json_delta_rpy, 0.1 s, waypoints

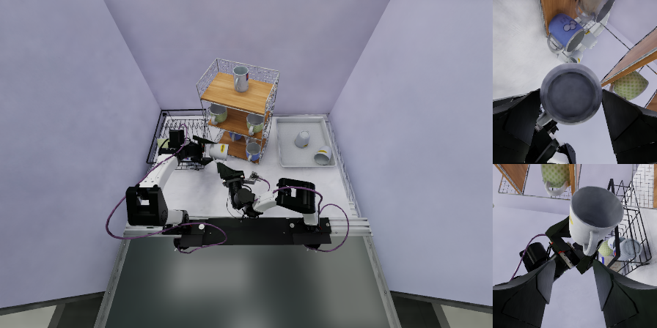R 225 105 222, 97 20 12, 13 -5 -99, 54. L 328 161 207, 50 -63 -59, 67 -15 72, 76. Camera -181 -1 956, 50 0 -87, -1 -100 -1

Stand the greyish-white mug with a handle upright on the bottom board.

{"right": {"position": {"x": -3.5, "y": 10.3, "z": -6.4}, "rotation": {"roll": -0.5, "pitch": 0.8, "yaw": 0.5}, "grip": 0.58}, "left": {"position": {"x": 2.9, "y": -8.1, "z": 26.1}, "rotation": {"roll": -2.9, "pitch": -4.4, "yaw": 0.0}, "grip": 0.39}}
